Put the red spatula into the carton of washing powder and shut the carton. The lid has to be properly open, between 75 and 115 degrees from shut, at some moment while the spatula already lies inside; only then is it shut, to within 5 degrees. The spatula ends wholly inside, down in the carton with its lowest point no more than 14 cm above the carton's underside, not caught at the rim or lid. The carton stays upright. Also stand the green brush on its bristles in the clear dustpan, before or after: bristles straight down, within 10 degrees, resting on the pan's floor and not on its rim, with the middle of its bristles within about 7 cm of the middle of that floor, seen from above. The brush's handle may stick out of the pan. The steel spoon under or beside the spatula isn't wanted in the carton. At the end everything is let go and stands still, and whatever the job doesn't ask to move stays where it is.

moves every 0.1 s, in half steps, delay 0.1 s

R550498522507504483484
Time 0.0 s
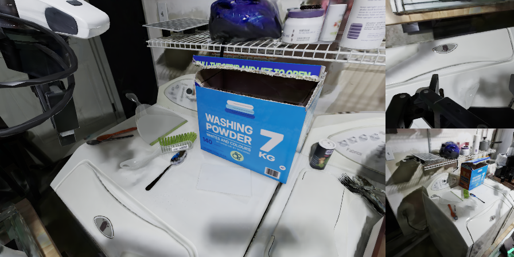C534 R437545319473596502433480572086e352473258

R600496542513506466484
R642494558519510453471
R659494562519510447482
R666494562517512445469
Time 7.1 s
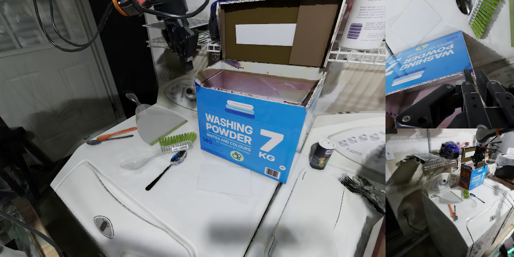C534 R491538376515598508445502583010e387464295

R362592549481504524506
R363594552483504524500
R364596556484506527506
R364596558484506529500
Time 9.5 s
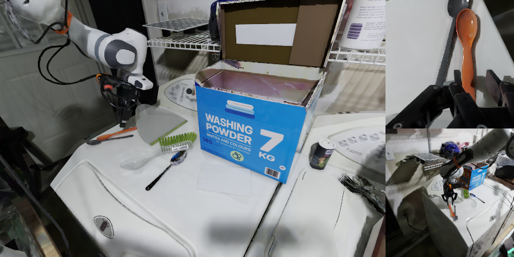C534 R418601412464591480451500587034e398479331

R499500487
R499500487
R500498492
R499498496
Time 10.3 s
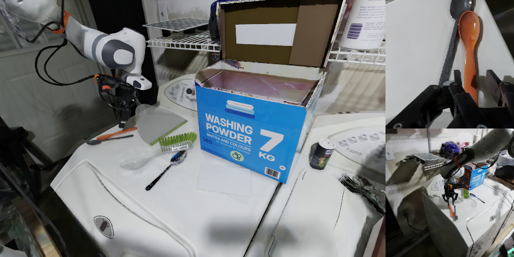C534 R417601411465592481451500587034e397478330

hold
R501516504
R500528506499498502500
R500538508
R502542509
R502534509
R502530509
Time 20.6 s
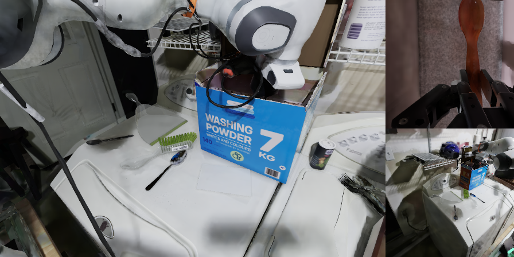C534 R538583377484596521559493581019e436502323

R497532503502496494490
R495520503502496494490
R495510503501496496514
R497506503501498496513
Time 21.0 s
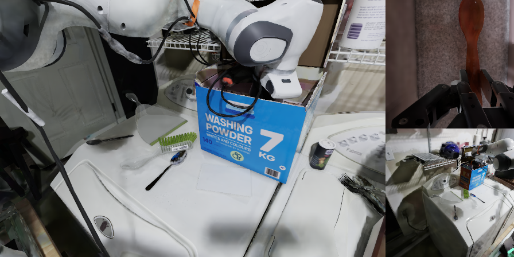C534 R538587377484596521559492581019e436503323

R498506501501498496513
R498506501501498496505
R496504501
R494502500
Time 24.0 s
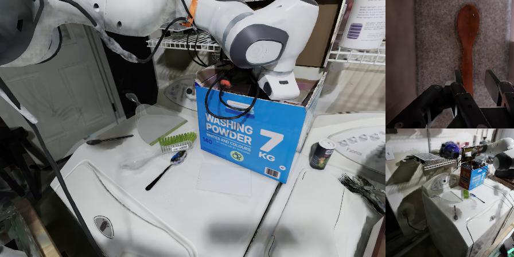C534 R538588378486597521558491581032e435502324

hold
hold
hold
R498464499
R498428499
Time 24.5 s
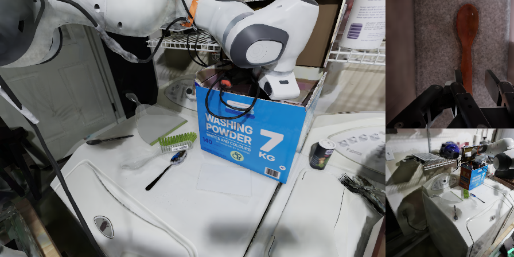C534 R538588378486597521558490581032e435502324

R495394496
R488374492
R480356482504502501500
R474348474509502496500
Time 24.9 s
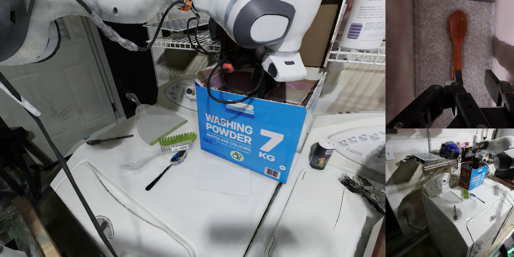C534 R539578379487597522557489582032e435501323

R468346464510496486500
R461346460510490480500
R453360458503474466500
R451376458492460452500
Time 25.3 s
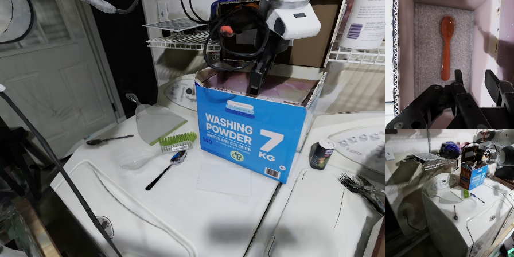C534 R540552376496596528552478582032e429491318

R448390463486452444500
R444398470483448439500
R448400479481446439500
R450402484481444439500
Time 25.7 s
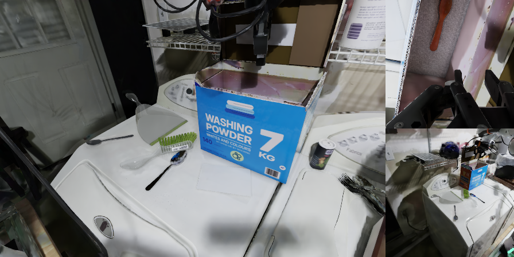C534 R540532374519595525525471592032e415478313

R454400496482444437500
R459400505482442437500
R461400514480442436500
R463400523481442435500
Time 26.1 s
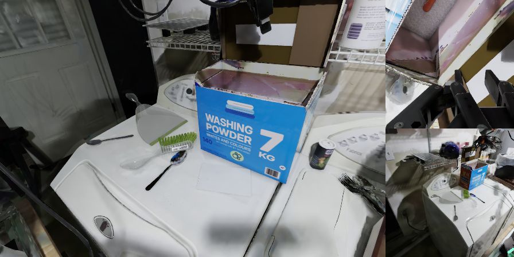C534 R539514375543587526491476597032e403470306

R470408533481446439500
R476418541482450443500
R494442559483460456500
R511462574487468465500
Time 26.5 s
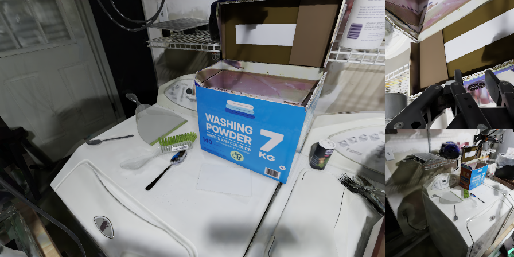C534 R539498380560573533462490592032e397467302

R534486594489478478500
R558500613492486485500
R568516616494492490500
R571528613495494495500
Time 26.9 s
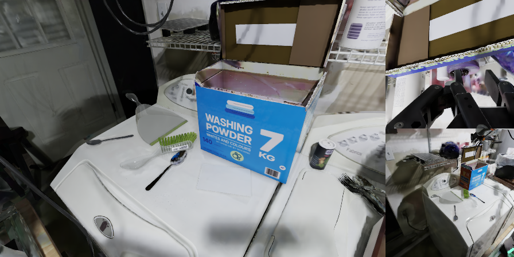C534 R543495390564568536453498588032e401469307

R551552580497496497500
R530566550
R495554496
R463534455
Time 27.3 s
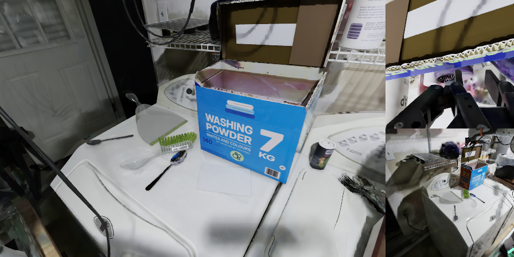C534 R550504401564568535452500588032e409475316

R432522417
R403522391499494502500
R384540379493492504500
R376562377488488507500
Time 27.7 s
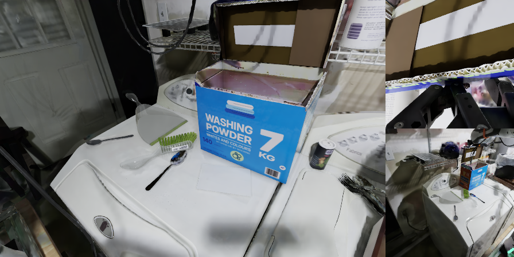C534 R548507392565567536453499588032e405472311

R377588388482484512500
R382606399477480516500
R396622420471478521500
R408634433466476524500
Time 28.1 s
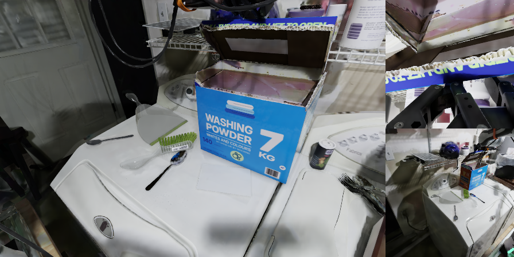C534 R537517376559573533449502586032e396467300

R423632454468476525500
R438624469469478523500
R451594480479482517500
R463568490487488511500
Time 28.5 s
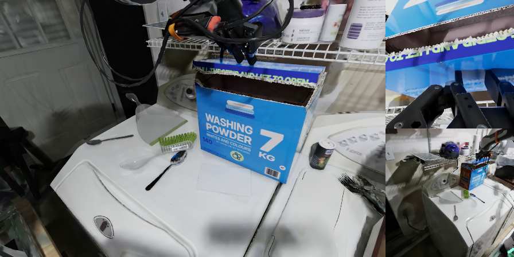C534 R530535369548584526441508581032e395466298

R472548495492490506500
R474538497495492505500
R475526499497494503500
R475520499498494501500
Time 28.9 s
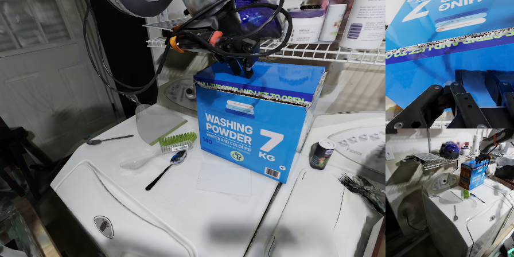C534 R529541368545586524439509579032e396466299

R477516500498494501500
R477514500498494501500
R477514500498494501500
R477514500498494501500
R477514500
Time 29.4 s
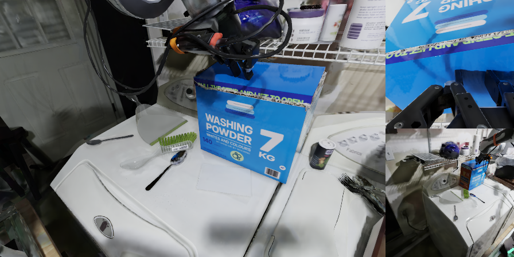C534 R529541368545586524439510579032e396466299

R477514500
R479514500
R481514501
R481514501
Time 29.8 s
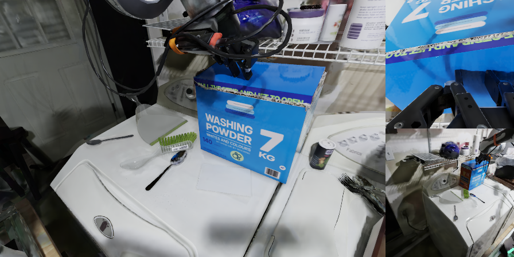C534 R528542368545586524438510578032e395466299

R483514502
R461484491
R441456482
R401460469498498506500
R369466456497498510500
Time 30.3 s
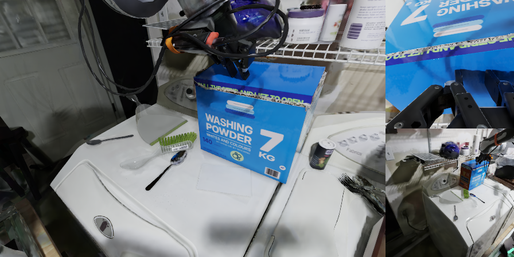C534 R525541367544587525437510577032e393466296

R342490448497498512500
R329512445496498514500
R328538453494500513500
R333556460494500513500
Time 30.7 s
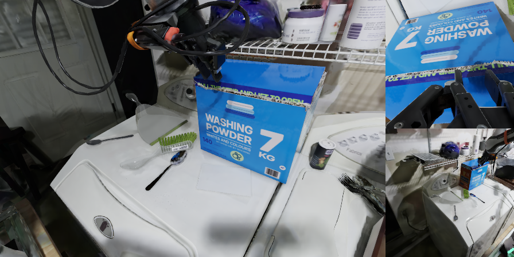C534 R506540362537590525435506575032e382464285

R345578474495500511500
R355594483495500509500
R365604492494502507500
R373608501496502505500
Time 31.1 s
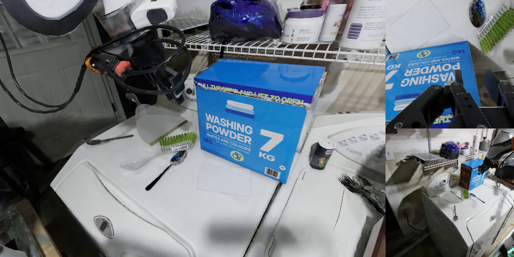C534 R483554360528593523432502574032e372464276

R378610506496502505500
R381608509497502503500
R393604512499502504505
R405600515499502502505
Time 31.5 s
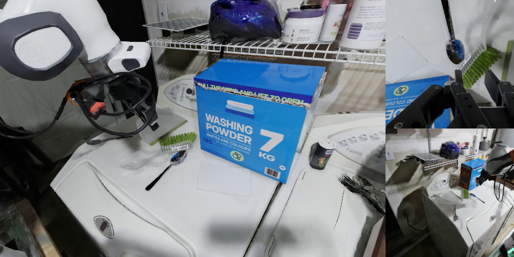C534 R464573360522595520432500573033e369464275

R441592517
R473588522
R503586526
R519588530
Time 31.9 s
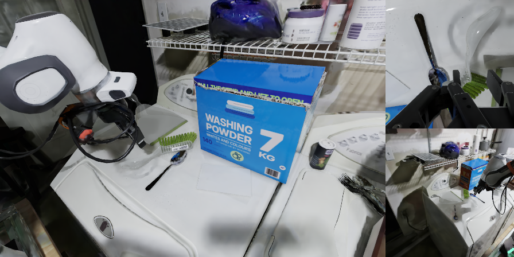C534 R453587361521596520432499573037e371464278

R522564527
R518540524
R517514521
R517496521
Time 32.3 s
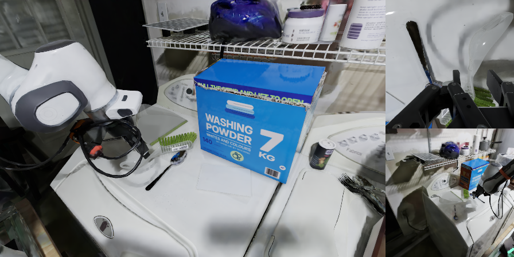C534 R454598362520596519432500573037e379463287

R515488521
R513488520
R510492517
R505496512
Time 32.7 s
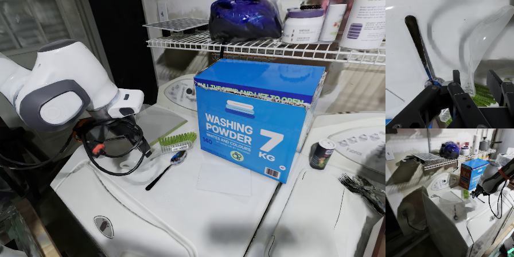C534 R455597364522596520432500574037e379463288

R502500507
hold
hold
hold
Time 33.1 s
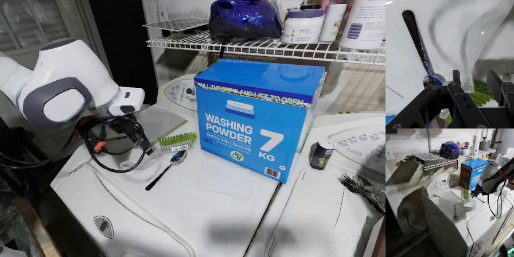C534 R456597365522595520433500574037e380463289

hold
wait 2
R503520503
R506542508
R509556511
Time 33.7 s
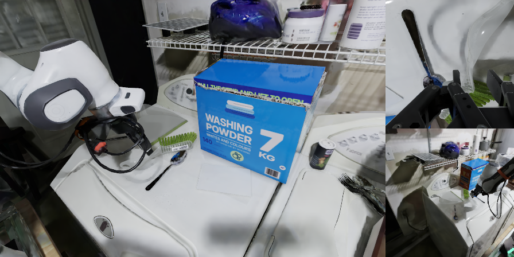C534 R456597365522595520432500574037e381463290

R509562511
R511558511
R513552512
R512536509
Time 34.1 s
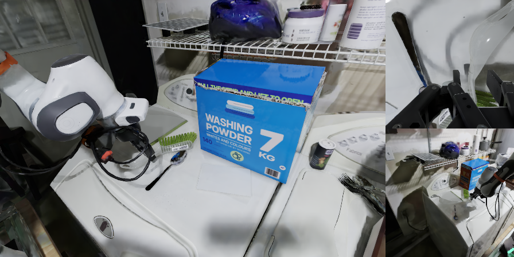C534 R457605367522595520432500574037e387464297

R509520507
R507508504499500502464
R506500502500500500464
R502498501500500500467
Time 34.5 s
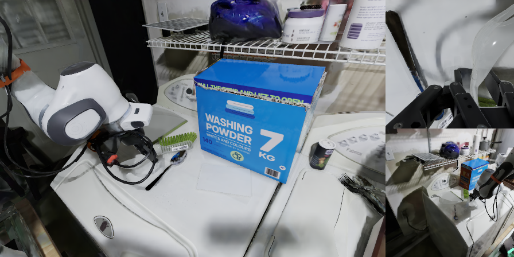C534 R458609367522596520432500574034e391466301

R501498498500500500477
R501500498500500500487
R501500498500500500491
R501500498500500500491
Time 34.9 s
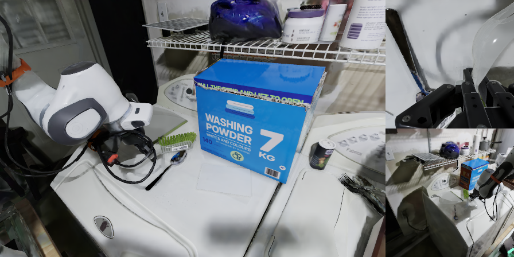C534 R458609368522596520432500574010e390465301

R501500498500500500491
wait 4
R499464498
R498430499498498499491
R491394502491494495491
R482368505484490489491
R475376514469482477491
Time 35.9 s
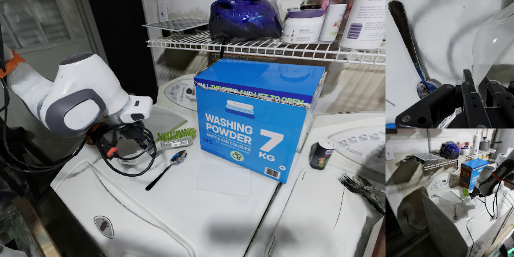C534 R458602369522596519431502572010e386464297

R475396516458478466491
R480428521444474454491
R486450527438472448491
R494462536434470445491
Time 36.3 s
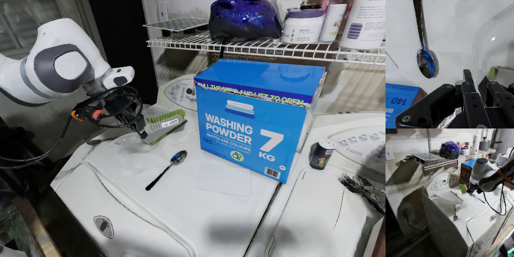C534 R452588374535593503423527558010e375463292

R502464546434470445491
R506466554435470443491
R506468562435468443491
R502470569436466445491
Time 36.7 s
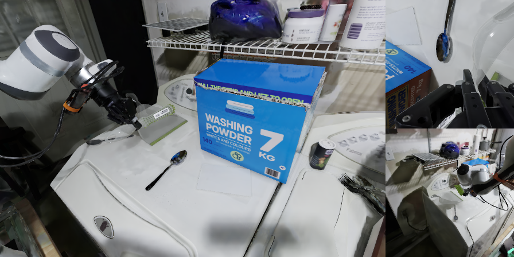C534 R449583379561577482428563527010e375464299

R499472572436466445491
R498472574437466443491
R498472576437466443491
R496478576442466447491
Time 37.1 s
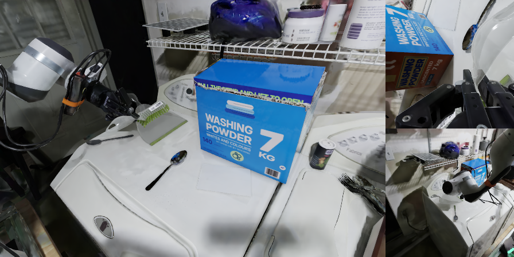C534 R446579386583549474446584489010e383467312

R496484574445468452491
R500502560457476461491
R501516548469482471491
R507534535482490481491
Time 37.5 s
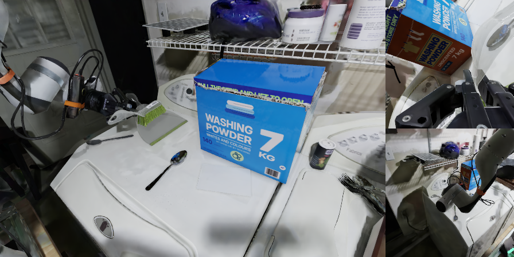C534 R444579394595524478469585458010e389474327

R512544526492494485491
R513528522497498489491
R513510520503498488491
R509496519505498491491
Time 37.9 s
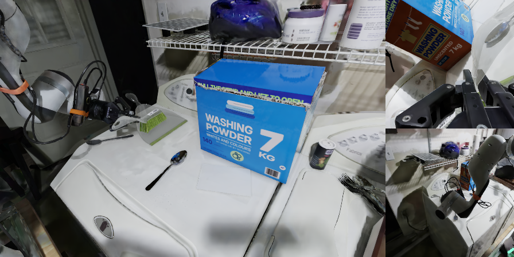C534 R444587395596519479473582450010e393480335

R508486517507498489491
R508480515507498489491
R508480515507498489491
R507484512505498491491
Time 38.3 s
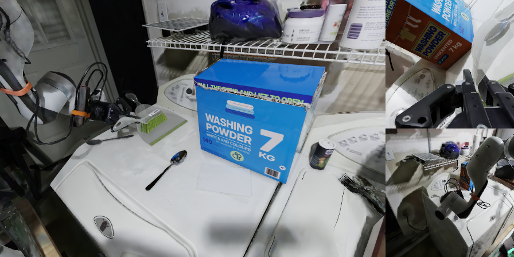C534 R444587396596518480474583451010e394481336

R504492507504500495491
R503498503
hold
hold
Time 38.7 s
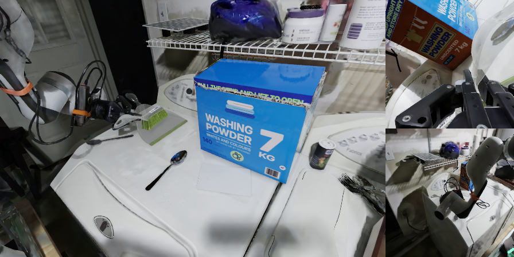C534 R445586398597516480477585453010e393481337

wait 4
R500514500
R500528500
R500534500
R500536500
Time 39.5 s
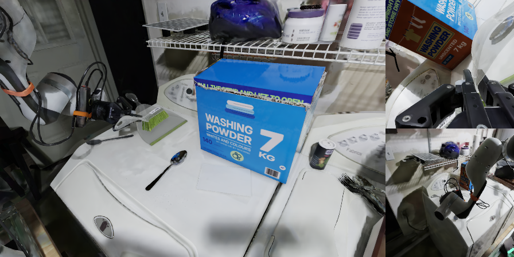C534 R445587397597516480476585453010e394482338

R499524502
R499514502
R499504504500500500527
R499502502500500500527
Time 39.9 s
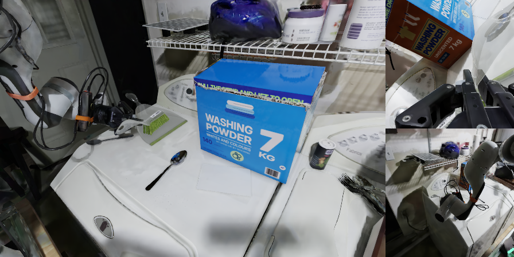C534 R445591397597516480477585453010e395485340

R499502502500498500525
R500502500500498500516
R498502499500500500506
hold
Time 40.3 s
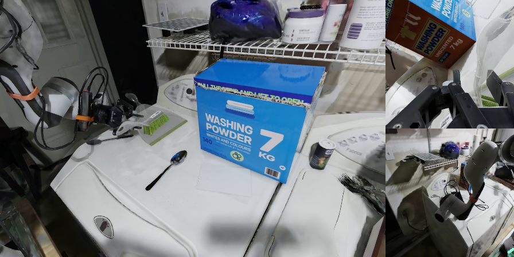C534 R445591398597515480477585453037e395485340

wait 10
R474496503
R448492509
R426482513
R415472514
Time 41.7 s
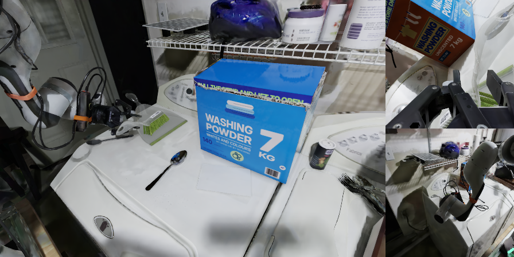C534 R442591399597515481478585452037e393485341

R422446514
R433422511
R448398507499502504523
R458380503497502503523
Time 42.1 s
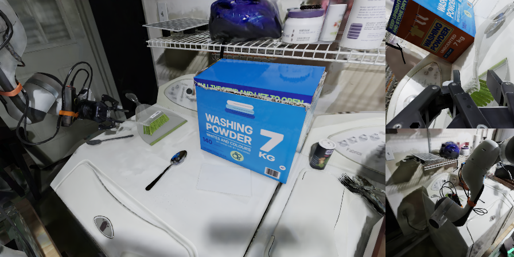C534 R430585401597515481478586453038e388483341

R463370500497502503540
R463366498495500503537
R472402495495500503527
R484438491495500503518
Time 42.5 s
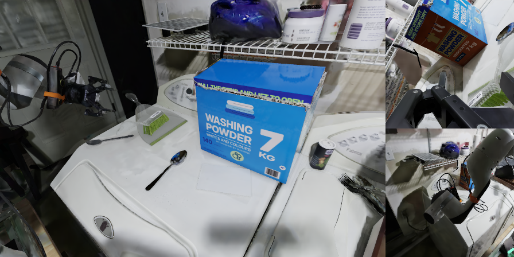C534 R425568403597515481478586454073e384477333

R493470488495500503509
R497490487
R499496487
R499496487
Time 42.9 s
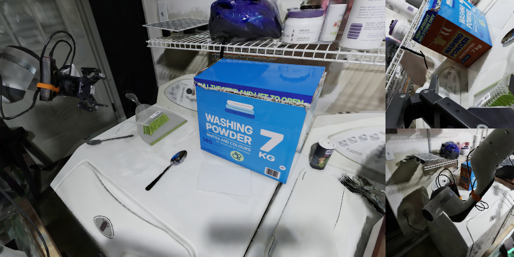C534 R423563404597515481477586454086e381474330

R499496489
R500494492
R500494494
R501494496
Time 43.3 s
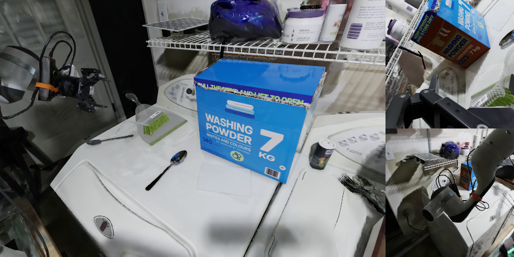C534 R423563402597516481477585452086e381474329

hold
hold
hold
R501504502
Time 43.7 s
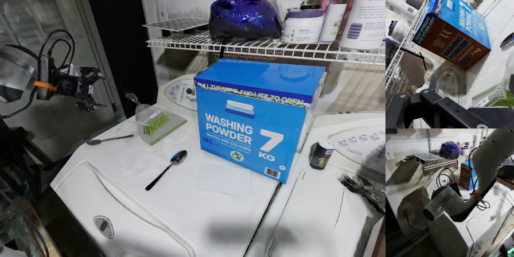C534 R423562402597515481477585452086e381474328

R501506504
R501504504
R499504504
R499504504
R499504502
hold
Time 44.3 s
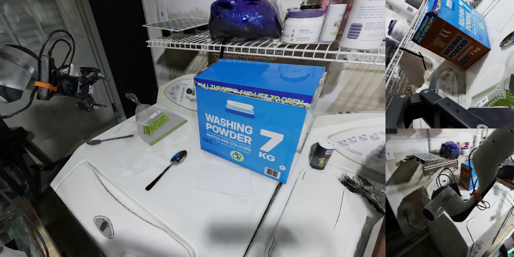C534 R423562402597516481477585452086e381474328

hold
hold
hold
hold
